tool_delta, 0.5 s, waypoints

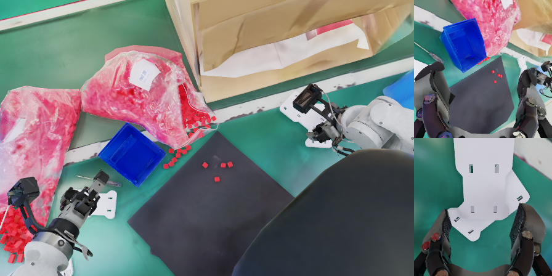R 300 987 331, -21 93 32, 68 -9 72, 84. L -244 820 138, 23 53 82, 65 -71 28, 90. Camera 1024, 0 96 28, 100 0 0

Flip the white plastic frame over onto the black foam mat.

R496500510500500500501 L500500500500500500499
